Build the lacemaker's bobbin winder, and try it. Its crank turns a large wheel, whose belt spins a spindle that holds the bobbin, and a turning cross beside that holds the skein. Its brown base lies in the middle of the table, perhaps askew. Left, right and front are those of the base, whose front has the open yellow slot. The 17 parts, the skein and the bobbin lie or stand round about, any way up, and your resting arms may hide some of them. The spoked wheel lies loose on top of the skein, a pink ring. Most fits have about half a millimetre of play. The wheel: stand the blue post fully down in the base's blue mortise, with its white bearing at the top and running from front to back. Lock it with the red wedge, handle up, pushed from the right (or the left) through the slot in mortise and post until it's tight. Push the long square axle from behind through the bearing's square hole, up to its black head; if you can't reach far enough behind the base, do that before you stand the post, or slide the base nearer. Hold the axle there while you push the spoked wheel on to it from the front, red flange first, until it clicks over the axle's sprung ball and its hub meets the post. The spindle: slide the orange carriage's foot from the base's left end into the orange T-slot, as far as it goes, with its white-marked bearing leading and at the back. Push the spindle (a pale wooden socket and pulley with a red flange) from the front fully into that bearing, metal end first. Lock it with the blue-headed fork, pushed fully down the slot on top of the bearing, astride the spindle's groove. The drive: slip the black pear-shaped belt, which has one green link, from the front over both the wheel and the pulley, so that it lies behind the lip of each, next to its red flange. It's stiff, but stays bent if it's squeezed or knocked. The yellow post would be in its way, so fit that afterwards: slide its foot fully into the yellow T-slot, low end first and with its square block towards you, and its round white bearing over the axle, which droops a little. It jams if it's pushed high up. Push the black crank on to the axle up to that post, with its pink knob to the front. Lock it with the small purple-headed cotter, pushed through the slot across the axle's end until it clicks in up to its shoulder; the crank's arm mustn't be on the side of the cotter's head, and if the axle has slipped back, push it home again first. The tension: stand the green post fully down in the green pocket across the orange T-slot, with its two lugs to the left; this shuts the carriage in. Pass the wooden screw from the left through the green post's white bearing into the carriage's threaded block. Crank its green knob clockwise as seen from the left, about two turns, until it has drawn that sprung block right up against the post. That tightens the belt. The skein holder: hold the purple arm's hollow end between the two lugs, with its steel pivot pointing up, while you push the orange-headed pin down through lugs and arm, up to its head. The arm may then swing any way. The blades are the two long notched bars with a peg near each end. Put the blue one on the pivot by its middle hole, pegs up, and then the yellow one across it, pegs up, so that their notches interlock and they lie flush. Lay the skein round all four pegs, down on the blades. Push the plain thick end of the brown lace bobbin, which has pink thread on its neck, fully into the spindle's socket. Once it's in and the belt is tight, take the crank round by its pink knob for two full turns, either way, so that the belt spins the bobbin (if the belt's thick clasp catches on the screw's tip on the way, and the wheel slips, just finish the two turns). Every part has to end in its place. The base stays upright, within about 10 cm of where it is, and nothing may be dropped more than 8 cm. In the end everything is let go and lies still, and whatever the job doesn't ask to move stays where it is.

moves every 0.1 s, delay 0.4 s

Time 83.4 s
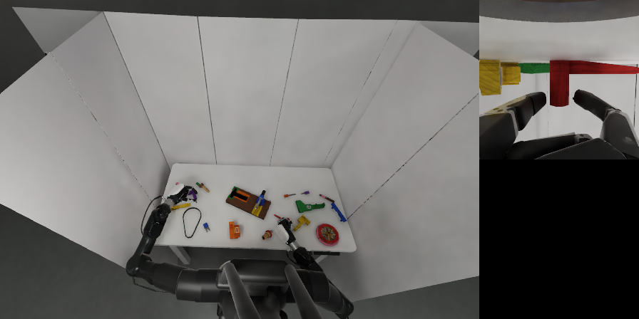C550 R579787377549528582414501551028e619766272 L441759400571570505513479597029e396742304

R501499480
R501499483
R501499486
R501500490
R501500491
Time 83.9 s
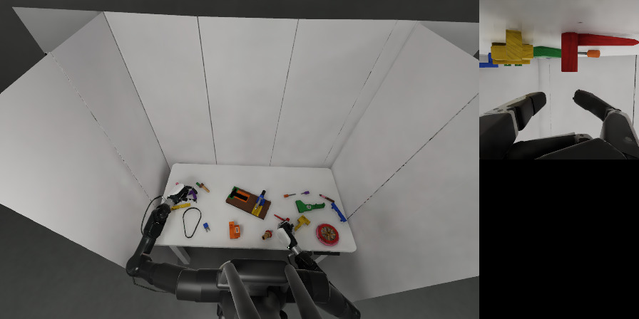C550 R578779368549528583414501551028e622763266 L441759400571570505513479597029e396742304

R501500492
R501500491
R501500491
R501500493
R501500497
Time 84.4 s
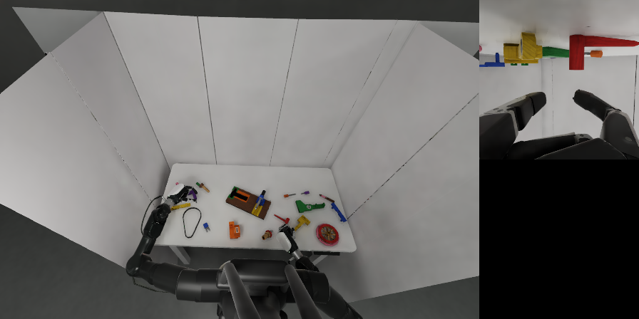C550 R578779363549528582414501551028e622761261 L441759400571570505513479597029e396742304

hold
hold
hold
R500499501498502503512
R500499504495503506512
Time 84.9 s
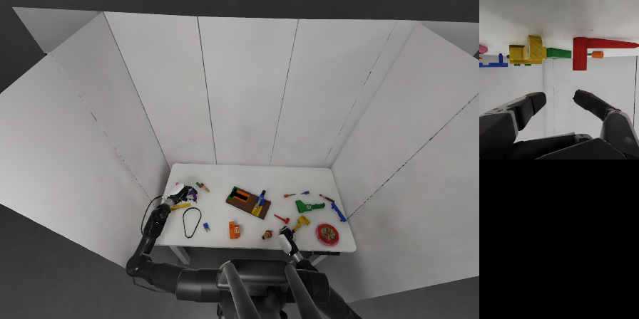C550 R578779360549528582414501551028e622761259 L441759400571570505513479597029e396742304

R499499507490505513507
R499497509486506518500
R500493512485508521500
R499491514484509522500
R499490516484509522500
R500489517485509522500
R502490517485509522500
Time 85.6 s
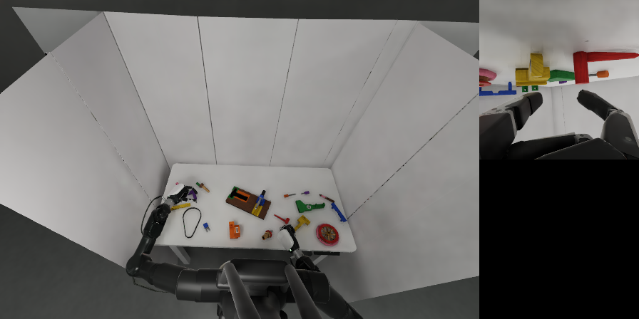C550 R579781361547554570420493559036e622761262 L441759400571570505513479597029e396742304

R503491518485510523500
R505490519484511523500
R505491520483511523500
R506491521483512523500
R506492521483512524500e490506528
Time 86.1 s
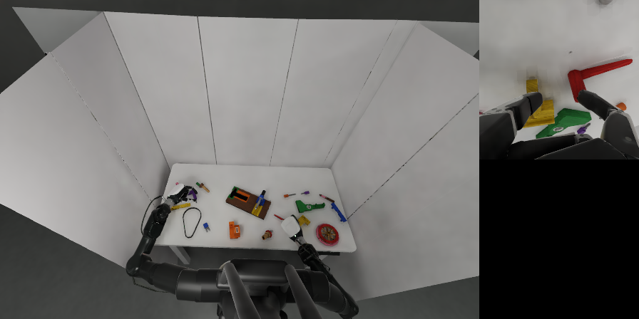C550 R578781366524589539437484576036e622764273 L441759400571570505513479597029e396742304

R506493520482512524500e486508526
R505495520482512525500
R505498518484511522500
R505503516485510519500
R502511511490506513500
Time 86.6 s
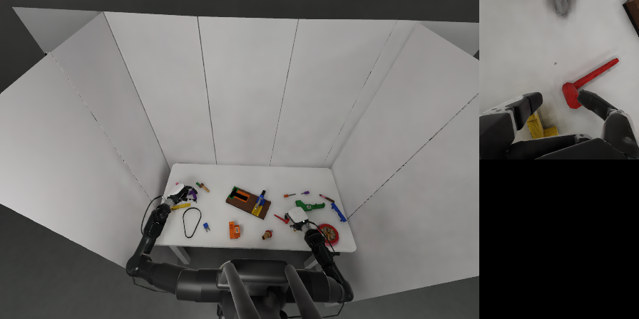C550 R579780371484599505458489590036e622765286 L441759400571570505513479597029e396742304

R500518507495504507500
R498516502498502503500e487510497
R498512500e489508496
R499506500
R500502500
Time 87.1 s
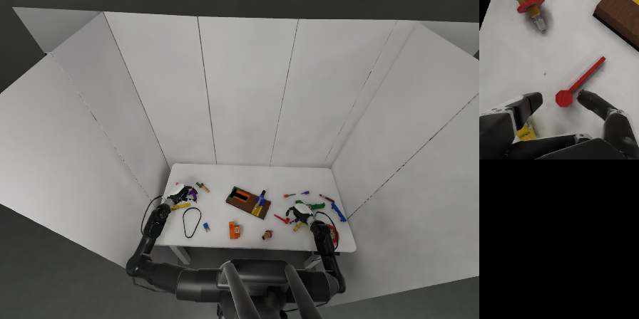C550 R580782377453587488474500597036e618767294 L441759400571570505513479597029e396742304

hold
hold
hold
R500503501
R499506501
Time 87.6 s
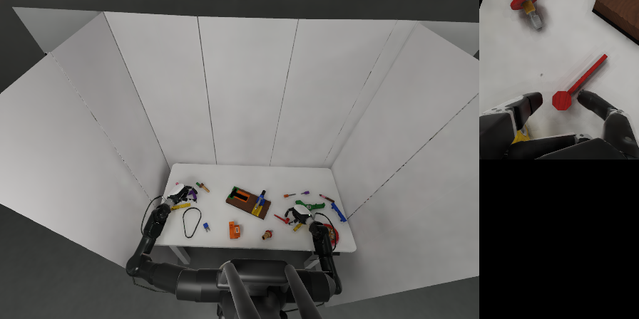C550 R580786377451586487476501597036e615769293 L441759400571570505513479597029e396742304

R499508501
R499508500
R499509500
R499507499
R499506499
R499506500
R499505500e494504498
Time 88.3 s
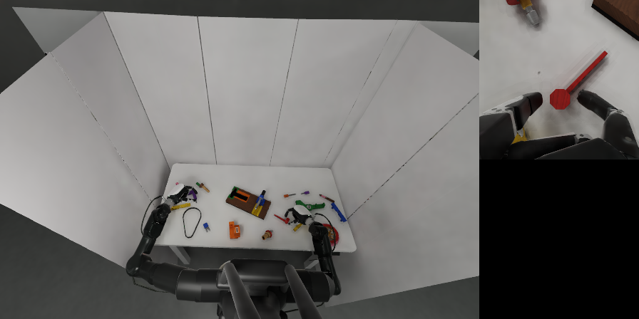C550 R580789378451586488476500597036e614770292 L441759400571570505513479597029e396742304

R499503499e494504498
hold
hold
R500501500501499500493
R499502500501499500493
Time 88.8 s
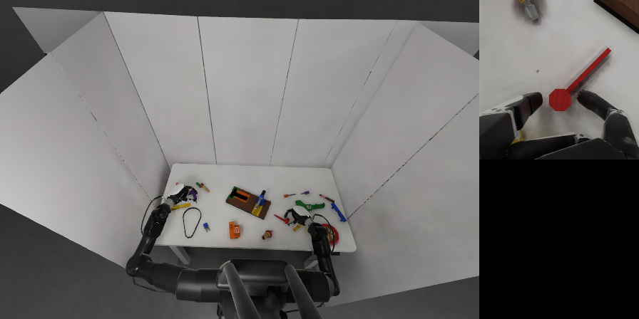C550 R580791378451586487476500597036e613771292 L441759400571570505513479597029e396742304

R500503501500500501486
R500503501500500500488
R500502501500500500477
R499500501501500500481
R499500501501500500485
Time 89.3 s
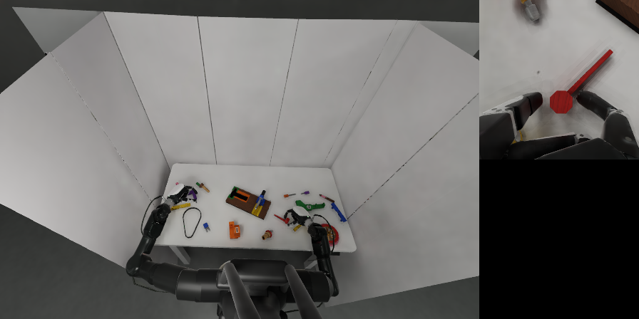C550 R579792377451586487475500597031e612771291 L441759400571570505513479597029e396742304

R499500501500500500485
R499500500500500500485
hold
hold
hold
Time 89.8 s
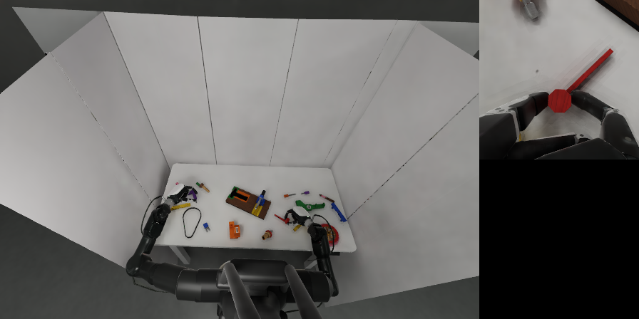C550 R579792378451586487475500597019e611771291 L441759400571570505513479597029e396742304

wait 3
R501495501
R502490501
R502483501
R500475501502500500490
R500472502507498498490
R499474501511497496490
R491479496519493495490
R482482490525489494490
R473484477526486497490
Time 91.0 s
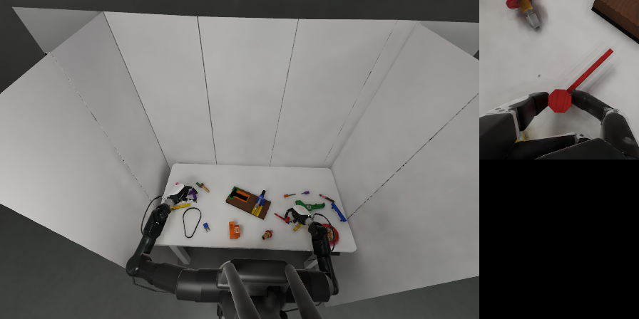C550 R579787377451586488476499597019e612771292 L441759400571570505513479597029e396742304

R466483469526484500490
R465485463521484503490
R467486462516485505490e508494465
R478490471510490504490e515489476
R486496478506493502490
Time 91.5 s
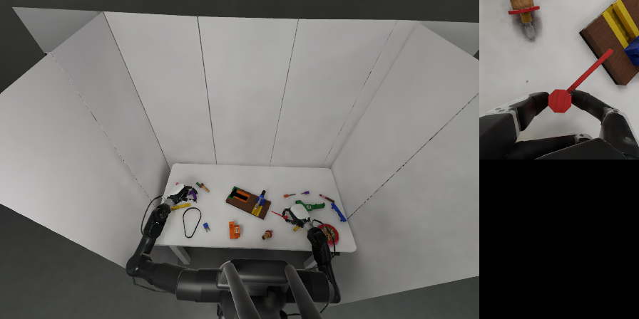C550 R571775375459590516459466585019e612772283 L441759400571570505513479597029e396742304

R494499489502496500490
R498501495e507495498
Re507495500
hold
hold
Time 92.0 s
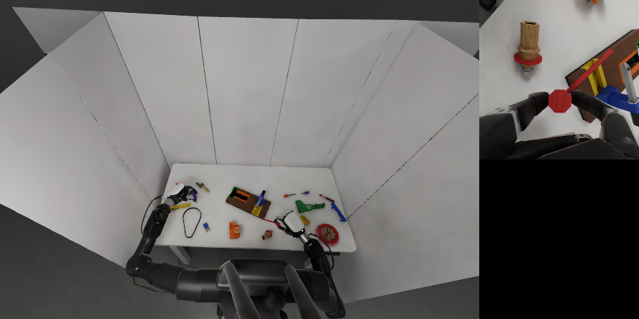C550 R559769363450582528448445566019e612771271 L441759400571570505513479597029e396742304

hold
R503502505497501500490
R505506511493502500490
R509513525486505498490e515492532
R512518537480507497490e514490547
R515520547476507496490
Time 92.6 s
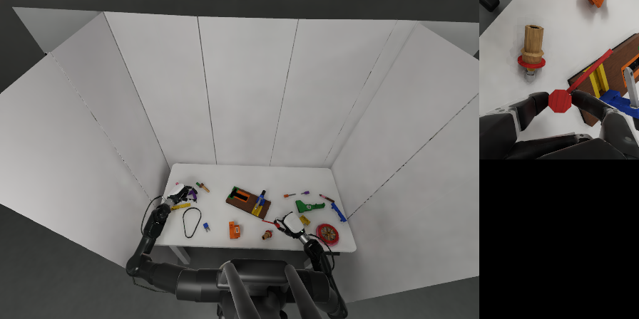C550 R558769362450582527447446566019e614770272 L441759400571570505513479597029e396742304

R515518554475508497490
R514515554477508497490
R511513551478507498490
R507507537485505499490
R505503527491504499490
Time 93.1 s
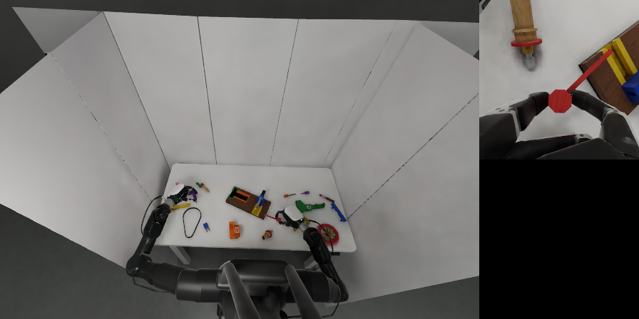C550 R564778375451587503455472585019e618767288 L441759400571570505513479597029e396742304

R500500513496501500490
R498500505
R498500501
hold
hold
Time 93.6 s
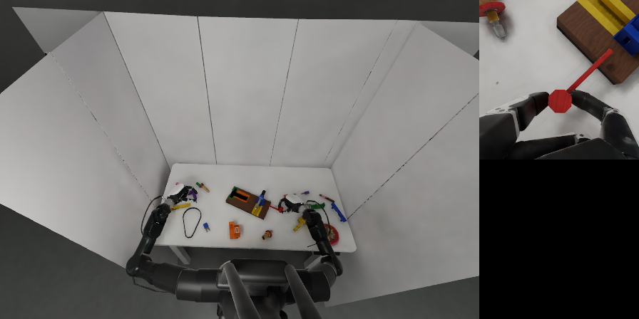C550 R570784392452586483464498593019e617762310 L441759400571570505513479597029e396742304

hold
R497500501
R494500503501500500490
R495500503
R494500503
R494500504
R494499504e489506503
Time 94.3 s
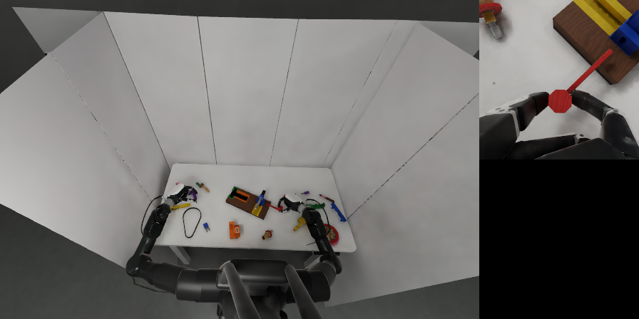C550 R569784393452586482463499593019e617762312 L441759400571570505513479597029e396742304

R497499503e491506501
R498498501
hold
hold
hold
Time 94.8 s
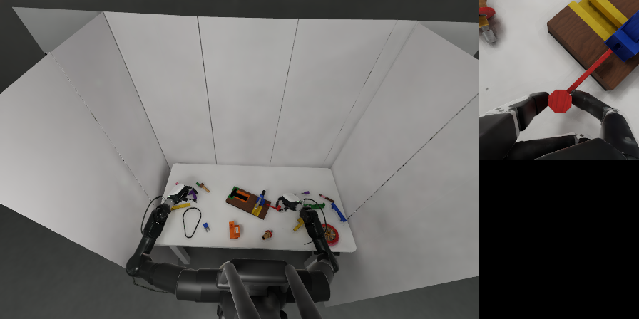C550 R567784394453586483463499593019e614763313 L441759400571570505513479597029e396742304

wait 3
R499500501
hold
R497500501
R497500502
R496500502
R496500503e489506502
R495500502e488507502
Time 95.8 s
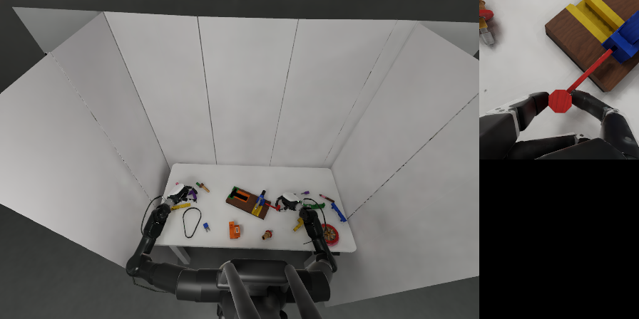C550 R566784395452586483464498593019e613764313 L441759400571570505513479597029e396742304

R493498502
R494498501501500502490
R495497501
R496498500
R497499500
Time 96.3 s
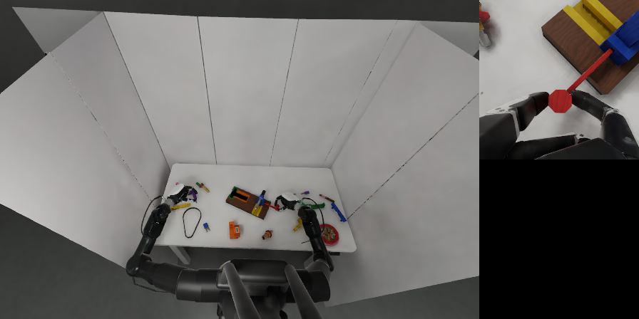C550 R565784395453586483464499593019e610765314 L441759400571570505513479597029e396742304

R497499500
R497499500
R498499501
R498499500
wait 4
R498500501
R494500503500500499490
R492501504
R493500504
R494500504e488504504
R494500504e487505504
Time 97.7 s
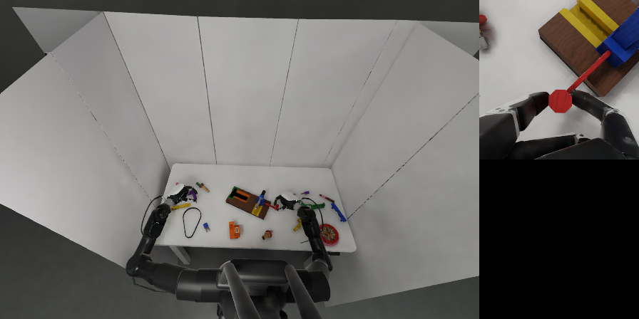C550 R564784396452586483464498593019e608766314 L441759400571570505513479597030e396742304

R493500503
R496500502
R498500502
R497500502
R498500502
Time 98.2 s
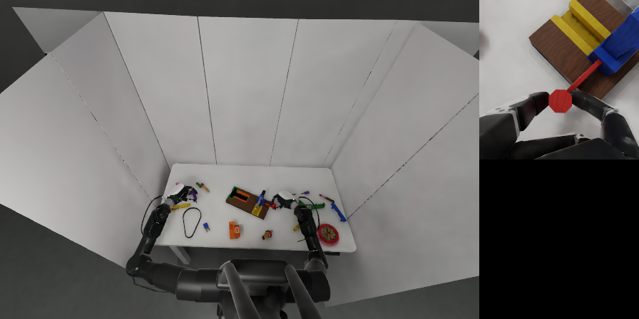C550 R560784398452586484464498593019e604767316 L441759400571570505513479597030e396742304

hold
hold
hold
R499500502
R497500503
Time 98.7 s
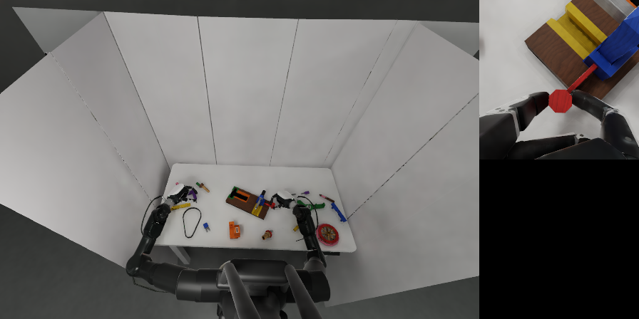C550 R559784398452586484464498593019e603767317 L441759400571570505513479597030e396742304

R492501504500500501490
R489502505
R492502504500500501490
R493502504501500501490e488505501
R493503503e487505500
R492503503500500502490
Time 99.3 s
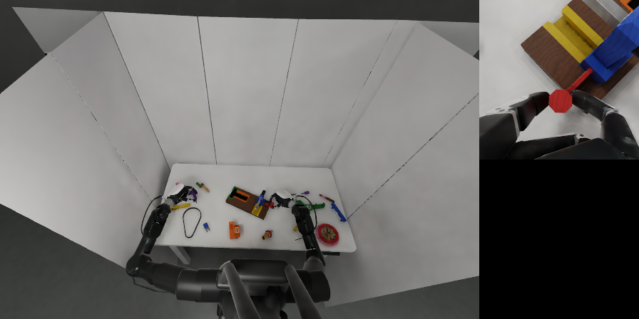C550 R556784400452586483464498593019e601767318 L441759400571570505513479597030e396742304

R497502501
R496502502
R495502503
R494501503
R493501503e489503502
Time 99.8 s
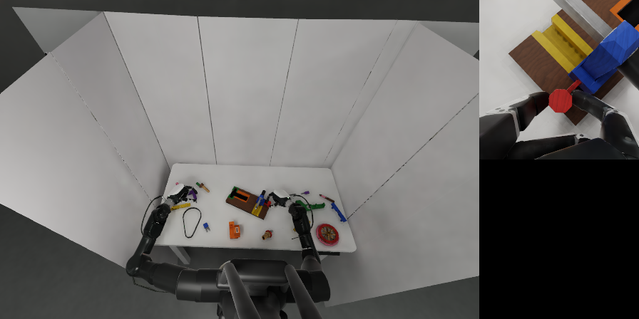C550 R553785401450585485464496593019e597769320 L441759400571570505513479597030e396742304

R492501503e487503502
R492501503
R494502502
R495502501
R496502501
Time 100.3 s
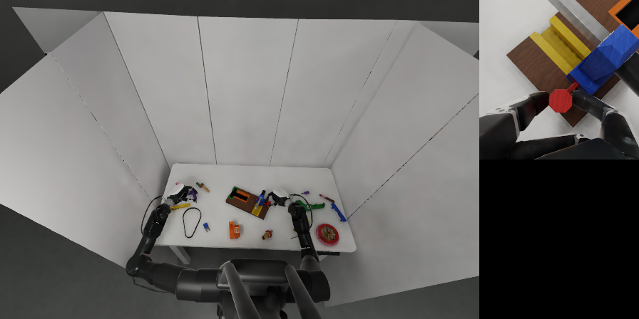C550 R552785402450585485464496593019e595769320 L441759400571570505513479597030e396742304

R496502501
R496502501
R496502501
R496502501
R496502501
R497502501
R497502501
R496502501
R496502501
R498501501500500501519
R499500500500500500519
R499500500500500500513
R501501500500500500505
R501502500500500500505
R501502500500500500505
